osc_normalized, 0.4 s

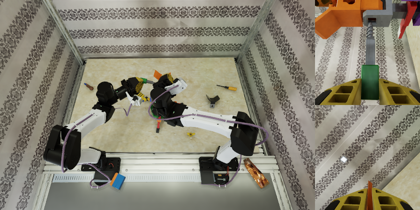R 319 -44 344, 97 -22 -3, -17 -65 -74, 4. L 339 90 280, 57 -82 1, 0 -1 -100, 18. Camera -173 -11 966, 49 2 -87, 0 -100 -2

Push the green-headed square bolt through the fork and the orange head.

[0.000, 0.000, 0.000, 0.000, 0.000, 0.000, 1.00, -0.006, -0.032, -0.005, 0.000, 0.000, 0.000, 1.00]
